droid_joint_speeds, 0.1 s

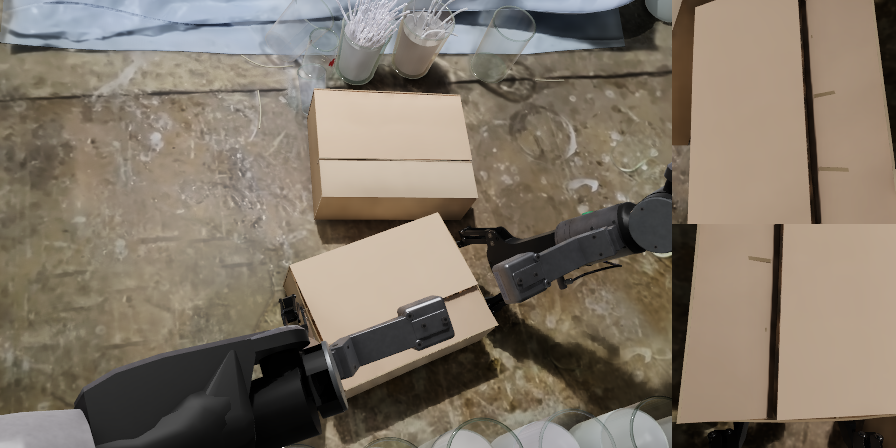R joints 76 54 -110 -81 21 -10 40, 445 -168 48, 12 52 -84, 91 27 30, 70. L joints -62 41 99 -113 -56 57 18, 379 55 48, 41 -20 -89, -90 -27 -35, 70. Camera 163 192 859, 40 -21 -89, -14 -97 17

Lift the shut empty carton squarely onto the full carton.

[0.04, 0.04, 0.00, -0.04, 0.00, 0.00, 0.01, 0.00, -0.02, 0.02, -0.04, -0.04, -0.01, 0.03, 0.01, 0.01]
